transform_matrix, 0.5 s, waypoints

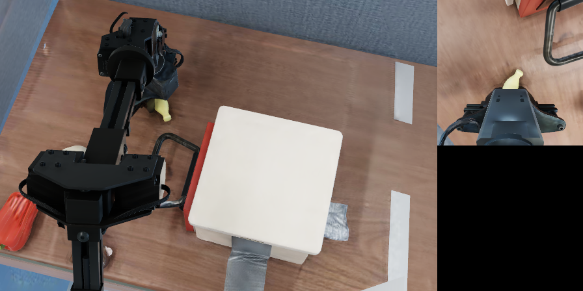R 422 101 20, 1 1 -100, -95 32 -1, 21. Camera 73 -95 775, 37 11 -92, 28 -96 0
matrix: -0.318 -0.948 0.014 0.422 -0.948 0.318 0.013 0.101 -0.017 -0.009 -1.000 0.020; gripper: 0.021

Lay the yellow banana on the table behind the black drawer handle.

matrix: -0.314 -0.949 0.014 0.421 -0.949 0.314 0.011 0.102 -0.015 -0.010 -1.000 0.017; gripper: 0.036
